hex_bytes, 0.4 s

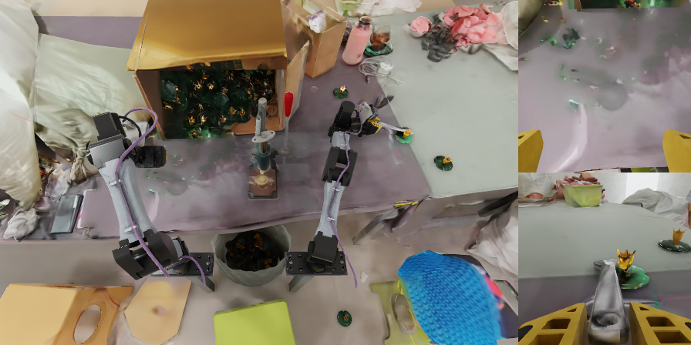R 532 939 776, 100 5 3, 3 -3 -100, 24. L -336 716 458, -1 85 52, 100 0 2, 75. Camera 1002, 1 87 49, 100 -1 0

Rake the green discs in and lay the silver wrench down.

8FA7207A897188A809FFF80080080080080080030D
